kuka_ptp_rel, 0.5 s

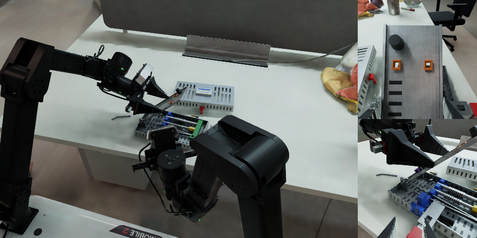R joints 59 108 29 70 26 3, 279 29 78, 82 55 -17, 56 -83 0, 25. L joints -11 123 85 -25 72 63, 417 70 97, -2 -97 -25, -100 2 0, 64. Camera -213 -181 690, 68 21 -70, 30 -95 0

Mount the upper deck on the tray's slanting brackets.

R: GRIP(25.8)
L: PTP_REL {A1 -1.35, A2 -1.53, A3 -1.41, A4 4.45, A5 -1.03, A6 -5.31}
L: GRIP(23.1)
